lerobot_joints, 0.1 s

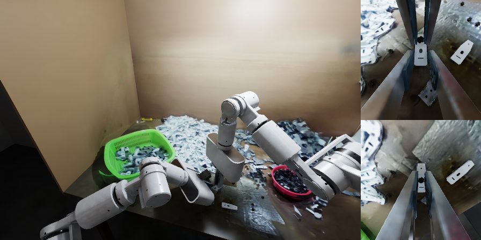R joints -22 97 56 -53 33 114 101, 484 -133 46, 0 1 -100, -91 -41 0, 9. L joints -125 -108 155 -84 -18 70 -11, 471 -106 29, 32 -62 -72, -90 -44 -2, 19. Torso joints 57. Base. Camera 51 6 590, 86 0 -52, -1 -100 -2
{"right_j1.pos": -22.0, "right_j2.pos": 97.4, "right_j3.pos": 55.8, "right_j4.pos": -53.3, "right_j5.pos": 32.5, "right_j6.pos": 114.4, "right_j7.pos": 100.9, "right_grip.pos": 9, "left_j1.pos": -125.3, "left_j2.pos": -108.0, "left_j3.pos": 155.2, "left_j4.pos": -84.2, "left_j5.pos": -17.9, "left_j6.pos": 70.1, "left_j7.pos": -11.0, "left_grip.pos": 20, "t1.pos": 57.1, "forward.pos": 0.0, "left.pos": 0.0, "turn_left.pos": 0.0}

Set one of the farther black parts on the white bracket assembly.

{"right_j1.pos": -22.0, "right_j2.pos": 98.0, "right_j3.pos": 55.6, "right_j4.pos": -52.9, "right_j5.pos": 32.1, "right_j6.pos": 114.2, "right_j7.pos": 101.6, "right_grip.pos": 2, "left_j1.pos": -125.7, "left_j2.pos": -108.6, "left_j3.pos": 155.1, "left_j4.pos": -84.0, "left_j5.pos": -17.6, "left_j6.pos": 70.0, "left_j7.pos": -11.3, "left_grip.pos": 15, "t1.pos": 57.1, "forward.pos": 0.0, "left.pos": 0.0, "turn_left.pos": 0.1}
